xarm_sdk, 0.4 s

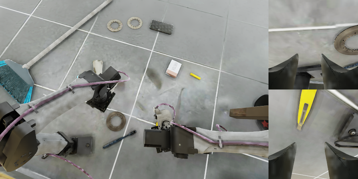R -6 -128 71, 7 0 -100, 19 -98 2, 52. L 169 173 60, 1 10 -99, -49 -87 -10, 42. Camera 30 21 737, 32 -3 -95, -3 -100 2
right.set_servo_cartesian([-5.6, -128.1, 71.2, 179.0, -3.8, 10.8])
right.set_gripper_position(511)
left.set_servo_cartesian([169.3, 173.1, 60.4, -174.5, 2.1, -29.0])
left.set_gripper_position(406)

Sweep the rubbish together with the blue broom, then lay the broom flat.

right.set_servo_cartesian([-53.8, -119.2, 103.9, 181.1, -11.4, 23.9])
right.set_gripper_position(513)
left.set_servo_cartesian([217.5, 227.8, 82.2, -167.7, 1.0, -32.0])
left.set_gripper_position(410)
